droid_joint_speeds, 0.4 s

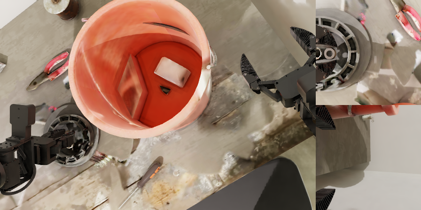R joints 21 -8 -4 -138 -8 38 6, 477 -221 148, 95 15 -27, 16 -99 1, 105. L joints 92 109 79 -100 93 56 10, 450 357 44, 28 -12 -95, -42 -91 -1, 22. Camera 284 -104 855, 19 21 -96, -30 -92 -26

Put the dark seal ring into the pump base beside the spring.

[0.00, 0.00, 0.00, 0.00, 0.00, 0.00, 0.00, 0.00, 0.04, 0.02, -0.02, 0.03, -0.04, -0.06, -0.02, 1.00]
